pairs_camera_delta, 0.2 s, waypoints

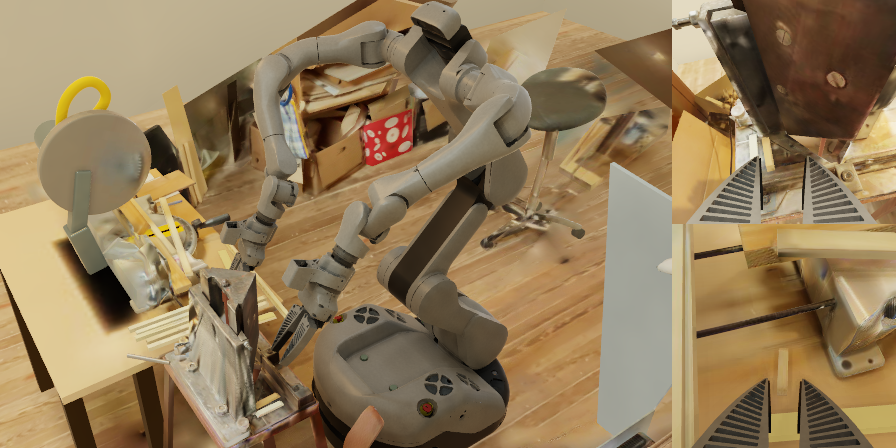R -301 182 2033, -45 81 39, -30 -54 78, 29. L -115 275 1531, -53 83 17, -40 -42 82, 43. Base. Camera 1320, 0 -83 -56

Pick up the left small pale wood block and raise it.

R: position x=-4 y=+1 z=-6 rotation rx=-0.4 ry=-0.2 rz=+0.5 grip=-1 | L: rotation rx=+0.1 ry=+0.0 rz=+0.0 grip=+1 | base forward=+0 left=+0 turn_left=+0.0
